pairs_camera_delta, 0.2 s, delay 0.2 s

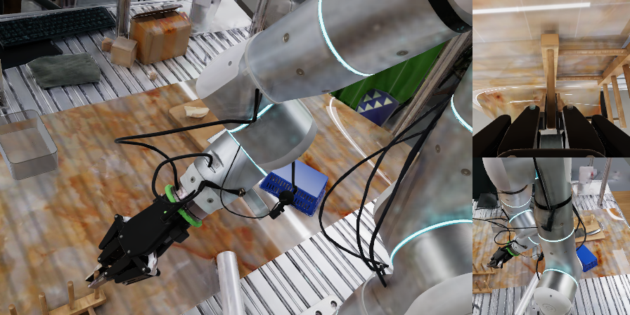R -235 204 747, -76 64 6, 53 67 -52, 10. Camera 804, 24 -67 -70

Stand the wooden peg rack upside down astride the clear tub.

position x=-10 y=-66 z=-67 rotation rx=+19.2 ry=+0.6 rz=-18.4 grip=-10
